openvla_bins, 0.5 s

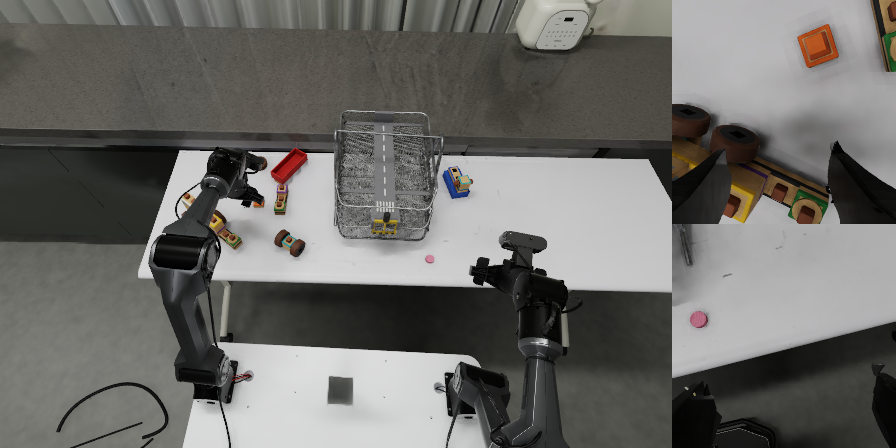R 359 107 795, 15 -1 99, 97 20 -14, 87. L -271 -70 996, -17 30 94, 91 41 4, 53. Camera 938, -1 -53 -85

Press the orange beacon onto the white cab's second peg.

128 128 128 128 128 128 225 140 122 159 145 135 82 138
